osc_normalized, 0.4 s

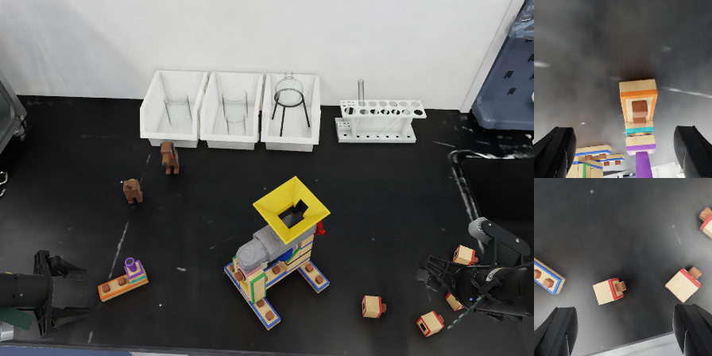R 284 -249 177, 43 18 -88, -30 -89 -33, 56. L 291 395 60, 32 -56 -77, 90 43 7, 60. Camera -1 24 766, 65 3 -76, 5 -100 0

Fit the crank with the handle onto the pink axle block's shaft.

[0.000, 0.000, 0.000, 0.000, 0.000, 0.000, -0.14, 0.055, -0.015, -0.052, -0.083, 0.009, 0.043, -0.24]
